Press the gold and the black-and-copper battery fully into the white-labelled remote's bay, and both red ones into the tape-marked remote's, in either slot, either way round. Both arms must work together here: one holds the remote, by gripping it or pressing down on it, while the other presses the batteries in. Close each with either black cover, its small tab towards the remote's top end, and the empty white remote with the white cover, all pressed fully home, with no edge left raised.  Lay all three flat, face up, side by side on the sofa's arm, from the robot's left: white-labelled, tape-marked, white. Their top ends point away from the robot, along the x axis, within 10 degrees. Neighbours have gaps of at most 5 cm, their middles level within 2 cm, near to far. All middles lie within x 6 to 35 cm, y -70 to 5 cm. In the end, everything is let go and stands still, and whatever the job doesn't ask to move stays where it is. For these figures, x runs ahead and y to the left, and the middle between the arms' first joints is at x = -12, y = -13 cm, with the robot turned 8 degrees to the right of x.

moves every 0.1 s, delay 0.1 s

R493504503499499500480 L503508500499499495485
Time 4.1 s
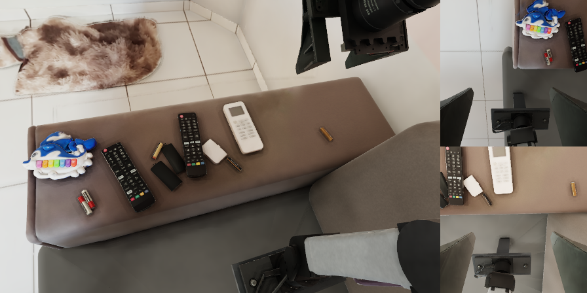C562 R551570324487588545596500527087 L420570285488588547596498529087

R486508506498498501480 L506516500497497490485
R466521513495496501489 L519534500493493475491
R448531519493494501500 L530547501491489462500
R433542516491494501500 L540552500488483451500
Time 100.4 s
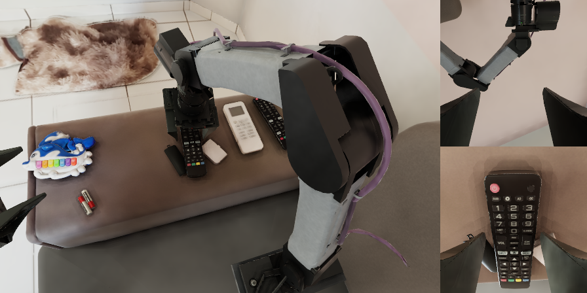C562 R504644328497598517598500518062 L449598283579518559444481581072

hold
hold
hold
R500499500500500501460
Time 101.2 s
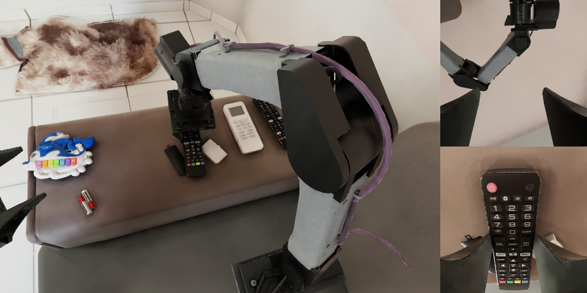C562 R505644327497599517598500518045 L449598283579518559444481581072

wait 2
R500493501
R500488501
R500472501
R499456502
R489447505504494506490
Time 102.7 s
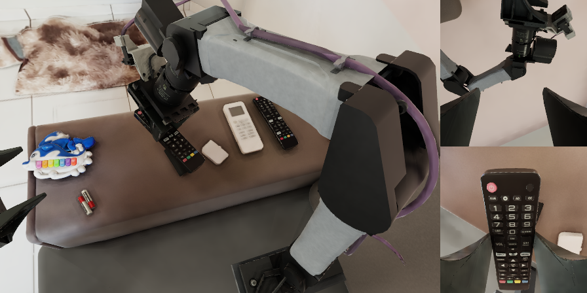C562 R487621316459591503561524576045 L449598283579518559444481581072

R453443460519437539490
R457439456522439541490
R461438452522441542490
R466439451523445541490
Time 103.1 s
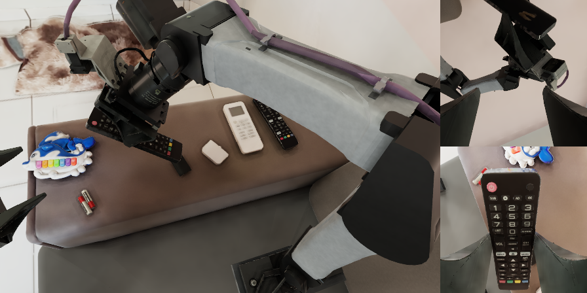C562 R474607306433573485498519598045 L449598283579518559444481581072

R471440452522450541490
R480451461518462534490
R487460470513472526490
R494473480507483517490
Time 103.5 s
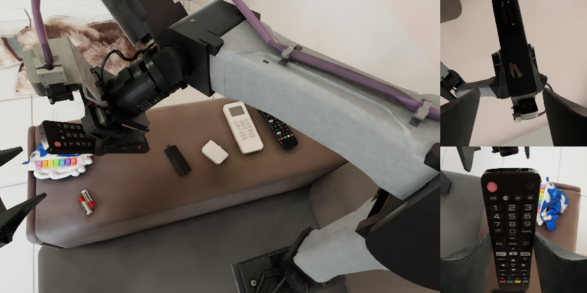C562 R465594295423553465454491588045 L449598283579518559444481581072

R496480487504489511490
R498483490503493508490
R499484491502495506490
R499485492502496505490
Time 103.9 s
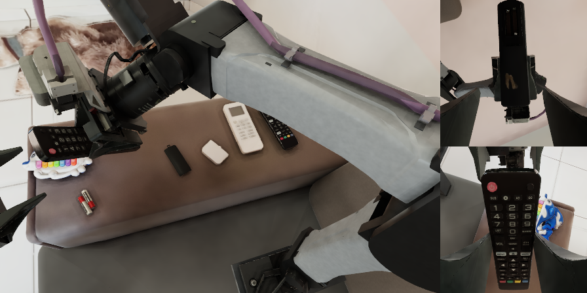C562 R464592293422549460447484583045 L449598283579518559444481581072

R499485492501496505490
R499486493501497504490
R500489496501498503490
R500493498
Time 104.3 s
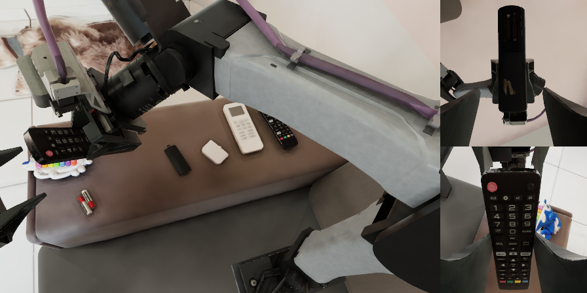C562 R464590291422546458445482582045 L449598283579518559444481581072

R500496500
R499497501
R499497501
R499497501
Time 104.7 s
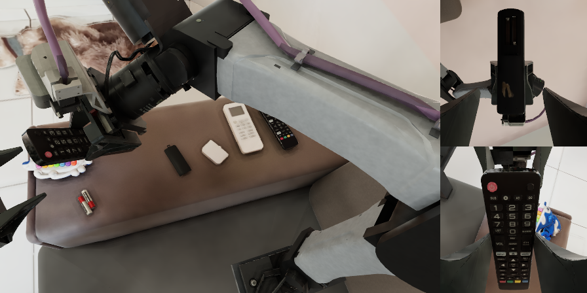C562 R464589291422546457445481581045 L449598283579518559444481581072

hold
hold
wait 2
L504497501
L508494502
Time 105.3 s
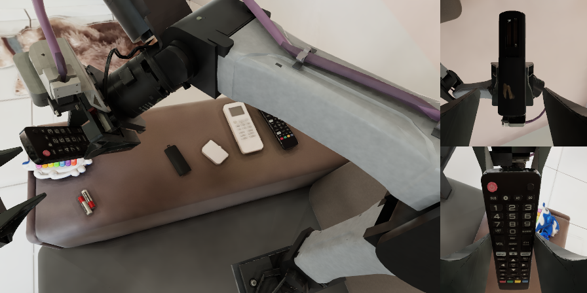C562 R463588291422546458445481581045 L449598283579518559444481581072

L515485504
L523475505501500500500
L526470505499499496500
L525469506495498491500
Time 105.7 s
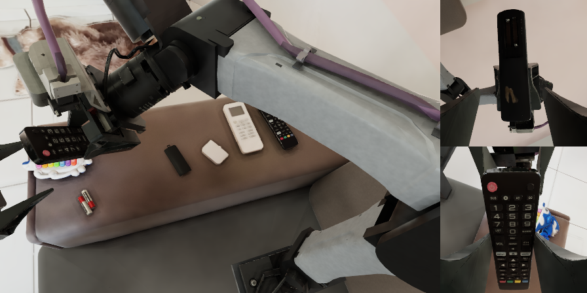C562 R463588291422545458445481581045 L453595285578522559448470580072

L523472505492498487500
L522474504489498485500
L518481502488499485500
L514487500487499485500
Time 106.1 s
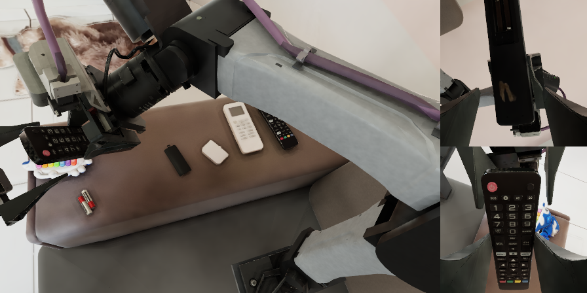C562 R463588291422545458445481581045 L459586288576521561447466578072

L509495498489500488500
L507499496492501491500
L506500496496501494500
L506500496498502496500
